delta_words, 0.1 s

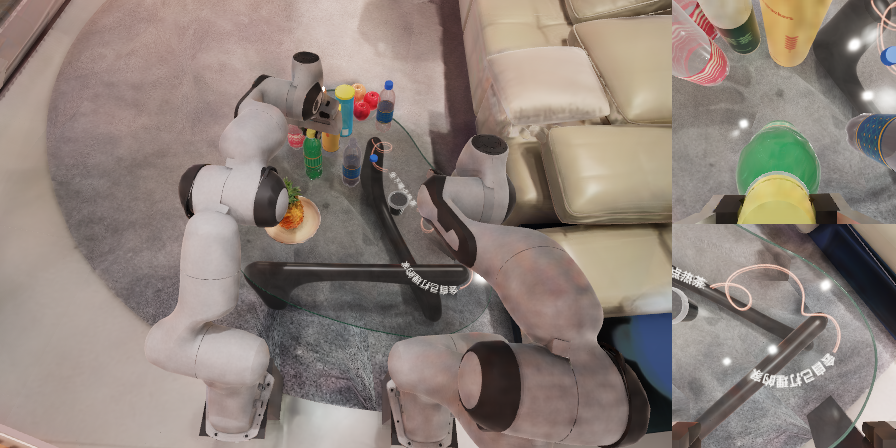R 301 866 531, 0 100 0, 74 0 -67, 78. L -78 955 907, -1 100 0, 95 0 -30, 30. Camera 1175, 0 86 51, 100 0 0

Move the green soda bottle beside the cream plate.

R right 0 tipaway 0 L right 1 up 17 tipaway 0 close 10
